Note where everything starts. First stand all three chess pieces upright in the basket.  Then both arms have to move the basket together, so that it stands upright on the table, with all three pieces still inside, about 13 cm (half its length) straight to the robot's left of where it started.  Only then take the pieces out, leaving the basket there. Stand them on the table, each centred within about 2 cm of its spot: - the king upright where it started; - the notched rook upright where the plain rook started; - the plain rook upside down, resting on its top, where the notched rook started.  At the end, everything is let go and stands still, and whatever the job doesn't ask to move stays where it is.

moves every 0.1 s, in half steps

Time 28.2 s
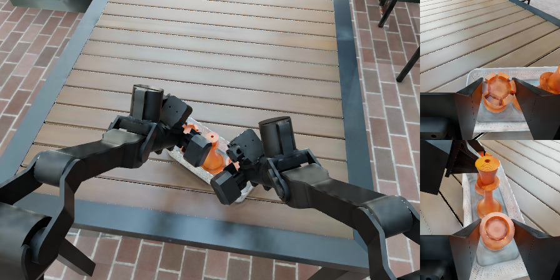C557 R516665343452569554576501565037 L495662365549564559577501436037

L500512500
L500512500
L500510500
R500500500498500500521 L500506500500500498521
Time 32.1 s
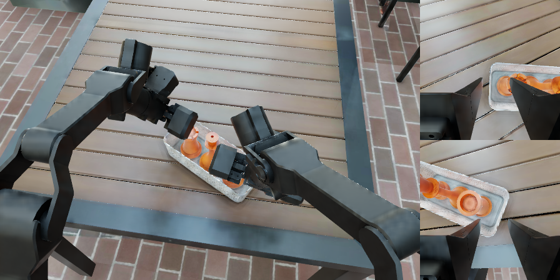C557 R527660330496591540593518469040 L485656370537583541581492442040

R502508502496516498500 L496512502498500502500
R502506500496516498500 L498512502498500502500
R502504502498516498500 L496510502
R504506502498514498500 L496510502498500500500
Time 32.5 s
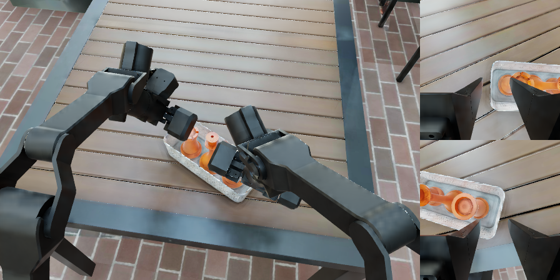C557 R527661330501592538589516458040 L484658370537584539581492442040

R502506502498512498500 L498510500496500500500
R502504500498512498500 L498510502
R502504500498510500500 L498506502
R502504502500510500500 L498508502498500502500
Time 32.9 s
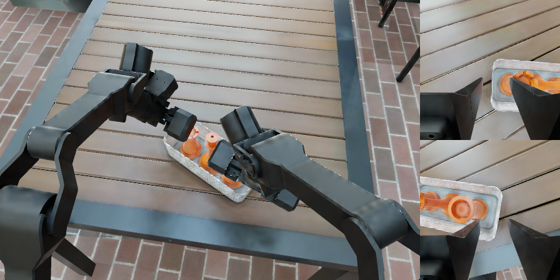C557 R527662330505593537586515452040 L484660370536585538581491442040

R502504502500512498500 L498508500
R502504500498512498500 L496508500
R502504500498512498500 L496510500498498500500
R502504500500512498500 L496508502
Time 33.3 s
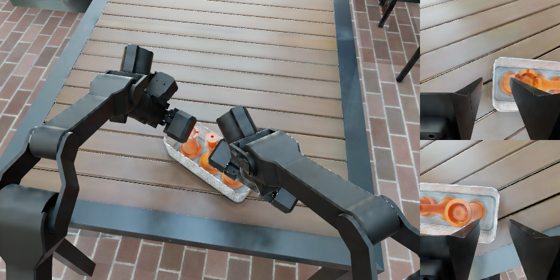C557 R528663330509593536582513445040 L483661370536586537581491442040

R502502502500510498500 L498506502498500500500
R502504502500510498500 L498508500
R502504502500512500500 L498510502498500500500
R500504500500508500500 L498508500
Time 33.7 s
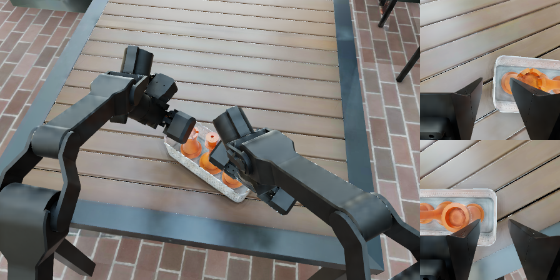C557 R528664330513593535578512439040 L483663370535586536581491443040

hold
hold
hold
hold
R502508502500500500490 L500504502
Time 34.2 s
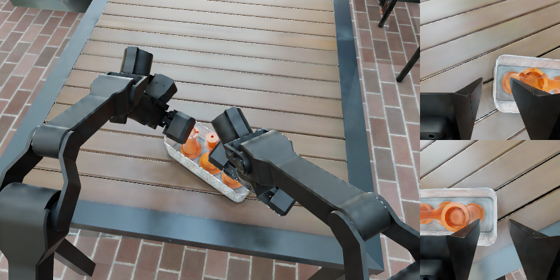C557 R528664330513593535578512438037 L483663371535586536582491443040

R504512504500500498490 L502512502
R504520506498500498495 L504520504500500500490
R504522506 L506526502498500502490
R502520506 L506524502
